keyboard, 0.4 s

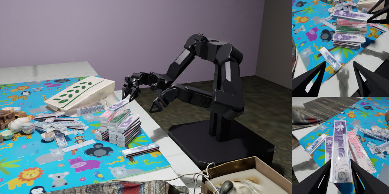R -116 638 1702, -39 62 -68, -87 0 50, 48. L 40 620 1513, -68 71 20, 28 1 96, 72. Camera 853, 0 34 94, 100 0 0

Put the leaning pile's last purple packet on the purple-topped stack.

R> d30 f26 s15 q3 x13 L> x1
